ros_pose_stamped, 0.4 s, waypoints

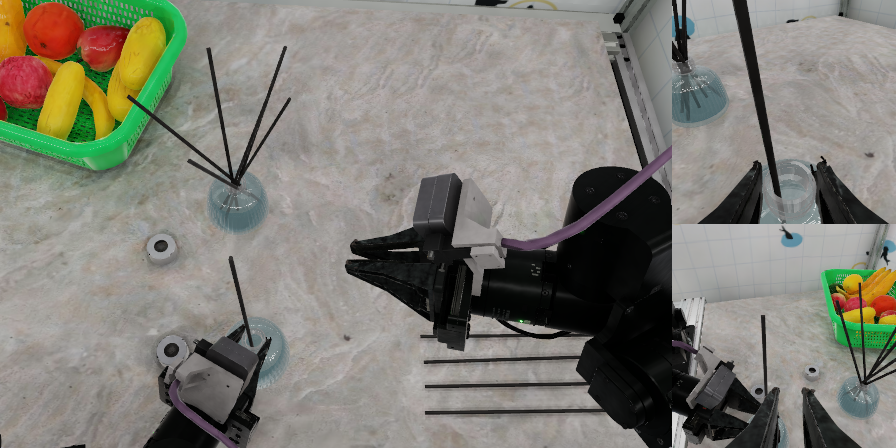R 195 -73 268, 27 93 -25, 96 -27 1, 13. L 180 24 74, 85 -48 -21, -50 -87 -1, 28. Camera 4 -5 708, 45 -9 -89, -3 -100 9
right_pose: {position: {x: 0.1952, y: -0.0730, z: 0.2677}, orientation: {x: -0.628, y: -0.480, z: -0.491, w: 0.365}}
right_gripper: {position: 0.0129}
left_pose: {position: {x: 0.1801, y: 0.0237, z: 0.0741}, orientation: {x: 0.750, y: -0.203, z: 0.610, w: 0.157}}
left_gripper: {position: 0.0285}

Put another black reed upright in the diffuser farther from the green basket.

right_pose: {position: {x: 0.1717, y: -0.1569, z: 0.2257}, orientation: {x: -0.701, y: -0.544, z: -0.377, w: 0.266}}
right_gripper: {position: 0.0127}
left_pose: {position: {x: 0.1800, y: 0.0237, z: 0.0742}, orientation: {x: 0.749, y: -0.204, z: 0.610, w: 0.158}}
left_gripper: {position: 0.0181}
